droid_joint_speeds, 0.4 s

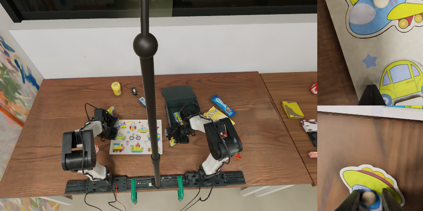R joints 16 91 40 -32 -23 -76, 226 -117 18, 0 39 -92, 100 5 2, 21. L joints 5 87 38 -27 11 21, 274 241 20, 25 -16 -95, -31 -95 8, 0. Camera -199 1 997, 56 -3 -82, -5 -100 0

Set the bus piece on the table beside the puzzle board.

[0.06, -0.25, 0.57, -0.88, 0.13, 0.31, 0.55, 0.00, 0.00, 0.00, 0.00, 0.00, 0.00, 1.00]
